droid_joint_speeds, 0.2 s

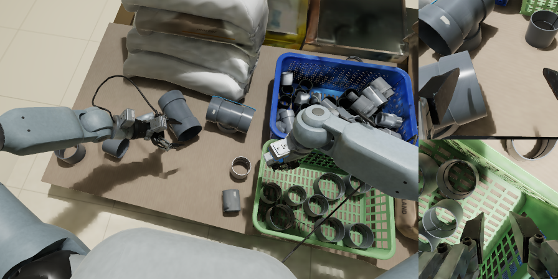R joints 32 38 -83 109 6 -21 -69, 387 -192 175, -3 3 -100, 83 55 -1, 28. L joints 139 29 -58 -99 -69 -18 22, 441 156 165, 29 -76 -59, -94 -35 0, 84. Camera 107 -6 1026, 36 7 -93, 18 -98 0

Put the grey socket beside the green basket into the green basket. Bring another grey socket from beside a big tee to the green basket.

[-0.03, 0.88, 0.14, -0.25, 0.04, -0.26, -0.05, 0.72, -0.11, -0.25, -0.01, 0.16, 0.03, 0.21, 0.25, 0.16]
